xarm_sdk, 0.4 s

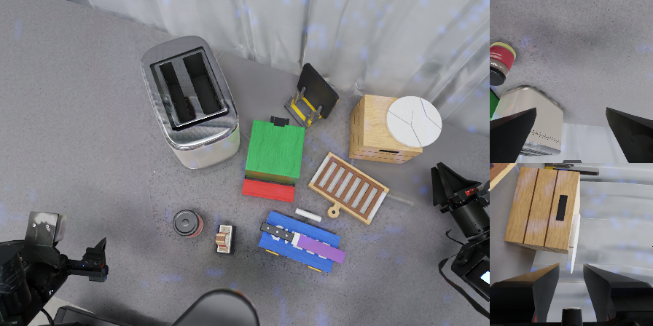R 520 -355 117, 79 60 -13, 5 16 99, 29. L 177 297 189, 55 10 -83, -18 98 0, 83. Camera 245 5 797, 25 7 -97, 27 -96 0
right.set_servo_cartesian([519.5, -355.0, 117.1, 97.7, 5.7, 127.7])
right.set_gripper_position(299)
left.set_servo_cartesian([176.8, 296.6, 188.9, -179.8, 34.1, -169.4])
left.set_gripper_position(848)

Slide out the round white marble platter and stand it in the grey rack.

right.set_servo_cartesian([544.0, -356.7, 113.4, 92.3, 1.4, 125.6])
right.set_gripper_position(306)
left.set_servo_cartesian([176.8, 296.5, 188.8, -179.8, 34.1, -169.4])
left.set_gripper_position(850)
